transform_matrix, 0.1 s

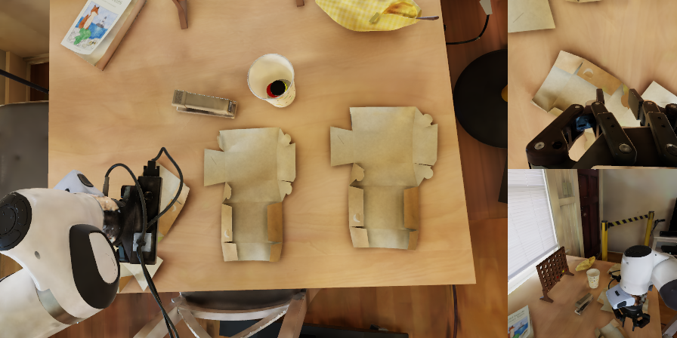R 446 196 90, -1 -1 -100, -100 2 1, 36. Camera 459 -200 848, 12 24 -96, 2 -97 -24
matrix: -0.016 -1.000 -0.011 0.446 -1.000 0.016 -0.012 0.196 0.012 0.011 -1.000 0.090; gripper: 0.036

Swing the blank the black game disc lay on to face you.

matrix: 0.236 -0.972 0.002 0.419 -0.972 -0.236 -0.001 0.214 0.002 -0.002 -1.000 0.096; gripper: 0.041
